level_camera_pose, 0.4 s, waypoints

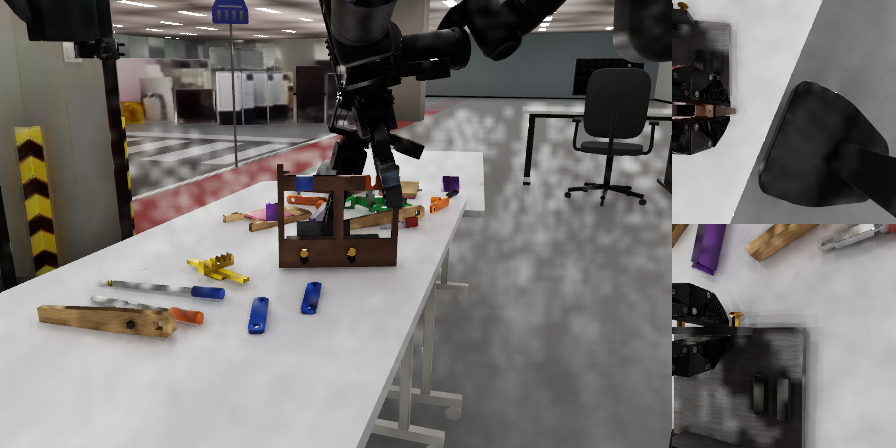R -12 285 1017, -26 97 -1, 6 1 -100, 8. L 92 199 881, 25 97 3, 7 1 -100, 10. Camera 318, 0 27 96, 100 0 0
R497571504474597499506501400008 L523550470525597503507501400010

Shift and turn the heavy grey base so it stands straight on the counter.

R505571499474597503488500401000 L524550461526597497488500401000
